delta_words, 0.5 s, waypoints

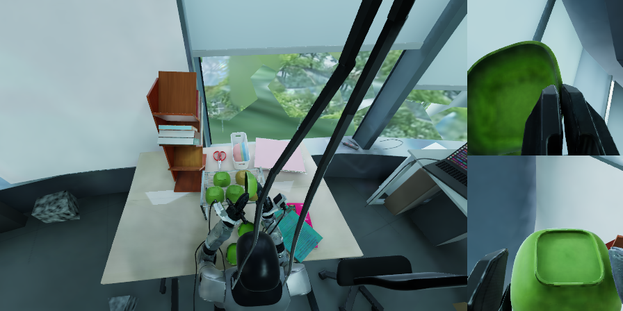R 85 629 402, -31 -86 42, -6 45 89, 69. L 37 612 363, 52 -71 48, 40 -30 -87, 2. Camera 1021, -1 74 67, 100 1 0

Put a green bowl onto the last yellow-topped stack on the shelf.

R left 10 up 21 away 16 tipaway 1 ccw 1 close 40 L right 0 tipaway 0 close 2
